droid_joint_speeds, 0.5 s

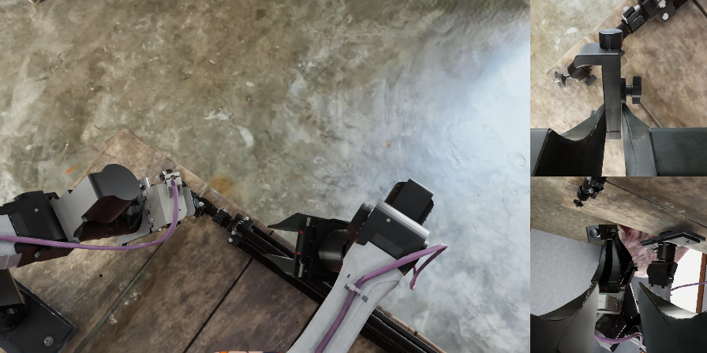R joints 1 110 99 -86 -35 59, 316 -93 215, -12 58 -81, -88 -43 -18, 37. L joints -25 64 34 -18 2 16, 261 100 112, 60 -33 -73, -62 -77 -16, 13. Camera 142 -196 1143, 25 18 -95, 58 -81 0

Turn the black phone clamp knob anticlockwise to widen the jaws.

[0.14, 0.18, -0.18, 0.04, -0.38, 0.79, 0.59, 0.07, -0.03, -0.17, 0.39, 0.25, 0.35, 1.00]
